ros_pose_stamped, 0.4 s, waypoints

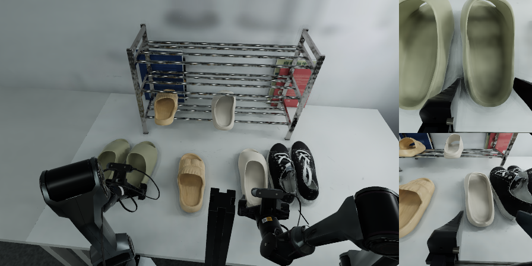R 218 -98 86, 87 0 -50, 1 -100 1, 100. L 265 356 20, 64 -5 -77, -6 -100 1, 99. Camera -197 63 806, 69 6 -72, 9 -100 0
right_pose: {position: {x: 0.2177, y: -0.0981, z: 0.0858}, orientation: {x: 0.866, y: 0.005, z: 0.500, w: 0.003}}
right_gripper: {position: 0.0996}
left_pose: {position: {x: 0.2646, y: 0.3559, z: 0.0201}, orientation: {x: 0.940, y: -0.027, z: 0.339, w: 0.015}}
left_gripper: {position: 0.0993}

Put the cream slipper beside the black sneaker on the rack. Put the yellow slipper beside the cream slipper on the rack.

right_pose: {position: {x: 0.2179, y: -0.0982, z: 0.0858}, orientation: {x: 0.866, y: 0.005, z: 0.500, w: 0.003}}
right_gripper: {position: 0.0998}
left_pose: {position: {x: 0.2339, y: 0.3433, z: 0.0584}, orientation: {x: 0.949, y: 0.006, z: 0.309, w: -0.062}}
left_gripper: {position: 0.0998}
